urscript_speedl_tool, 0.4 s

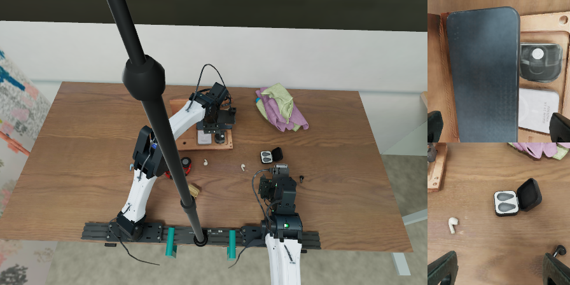R 231 854 338, 6 56 83, 100 -2 -6, 63. L 14 873 599, 15 93 34, 1 35 -94, 80. Camera 1001, 1 87 49, 100 -1 0

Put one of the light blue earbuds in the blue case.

speedl(in_tool([0.000, 0.000, 0.000, 0.00, 0.00, 0.00]), a=5) # right
rq_move(79) # right
speedl(in_tool([-0.256, 0.104, -0.055, -0.26, 0.14, -0.13]), a=5) # left
rq_move(72) # left
